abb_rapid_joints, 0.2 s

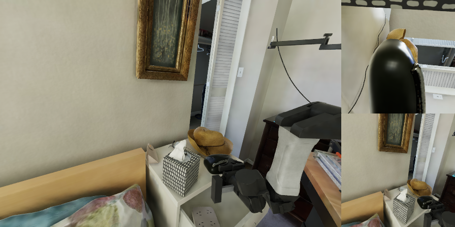R joints 21 153 60 70 72 -70, 414 -27 85, 61 -78 -12, 11 -7 99, 48. Camera 441 535 482, 42 -85 -33, -89 -46 5
MoveAbsJ [21.2,153.3,60.0,69.8,71.6,-70.1], vmax, fine, tool0;
g_MoveTo 48.2;

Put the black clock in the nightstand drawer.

MoveAbsJ [21.2,153.3,60.0,69.8,71.7,-70.1], vmax, fine, tool0;
g_MoveTo 6.3;
